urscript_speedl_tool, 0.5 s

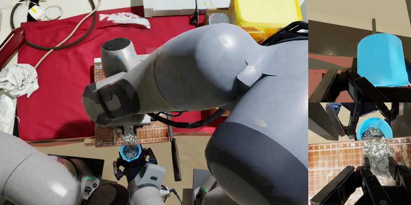R -83 846 185, 2 91 -41, -100 0 -4, 35. L -83 918 128, -27 66 70, -93 0 -36, 72. Camera 907, 0 95 32, 100 0 0

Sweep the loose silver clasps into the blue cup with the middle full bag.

speedl(in_tool([0.035, -0.001, -0.006, 0.00, 0.00, 0.00]), a=5) # right
rq_move(255) # right
speedl(in_tool([0.000, 0.000, 0.001, 0.00, 0.00, 0.00]), a=5) # left
rq_move(164) # left
